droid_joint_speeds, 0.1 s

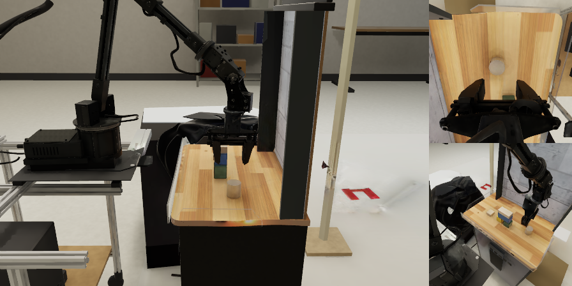R joints -19 14 25 0 52 -107, 284 -106 82, -2 0 -100, -100 6 2, 45. Camera 198 -774 359, 7 94 -35, 100 -8 0

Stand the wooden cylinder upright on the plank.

[-0.04, 0.10, 0.04, 0.02, -0.14, -0.04, 0.11]
